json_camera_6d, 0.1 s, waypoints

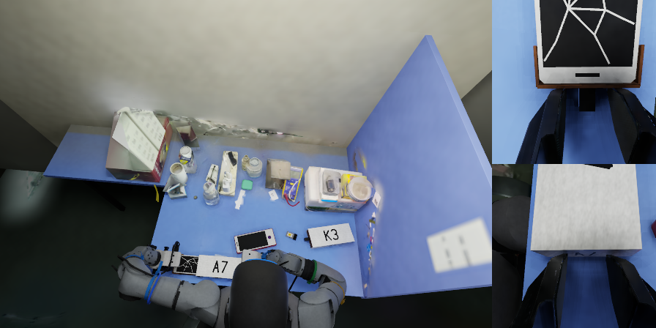R 0 392 927, -67 43 60, 8 -76 64, 29. L -280 377 936, 33 49 81, -7 87 -49, 31. Camera 1026, 2 -50 -87
{"right": {"position": [0.000, 0.392, 0.927], "rotation": [-0.736, -0.478, -0.479, 0.080, -0.764, 0.640], "gripper": 0.029}, "left": {"position": [-0.280, 0.377, 0.936], "rotation": [0.940, -0.112, -0.321, -0.066, 0.867, -0.494], "gripper": 0.031}}

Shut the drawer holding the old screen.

{"right": {"position": [0.000, 0.392, 0.927], "rotation": [-0.732, -0.482, -0.481, 0.082, -0.764, 0.640], "gripper": 0.030}, "left": {"position": [-0.229, 0.381, 0.935], "rotation": [0.885, -0.170, -0.434, -0.077, 0.865, -0.496], "gripper": 0.030}}
